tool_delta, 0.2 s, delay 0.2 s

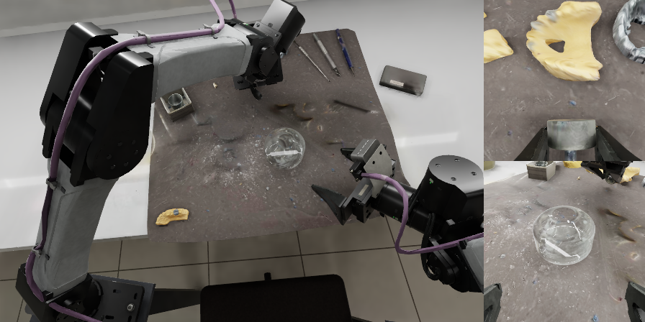R 134 495 200, -71 36 61, 65 0 76, 89. L -8 521 463, -8 80 59, 99 -2 15, 31. Camera 556, -6 91 41, 100 7 0

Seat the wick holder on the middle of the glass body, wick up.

R500500500500500500501 L489497452500461478495
